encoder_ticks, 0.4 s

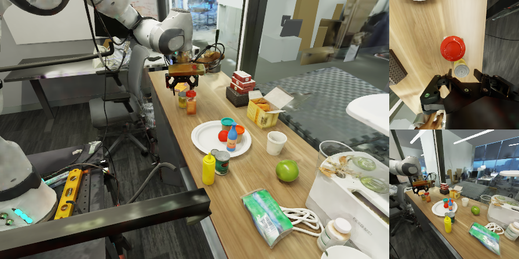R joints 6 26 23 -106 -5 135 -51, 577 322 67, 2 14 -99, -99 17 0, 66. Camera 361 -532 505, 25 77 -59, 95 -31 0
2119,2345,2310,841,1993,3581,1468,66

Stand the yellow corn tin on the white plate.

2122,2364,2306,844,1983,3596,1466,66
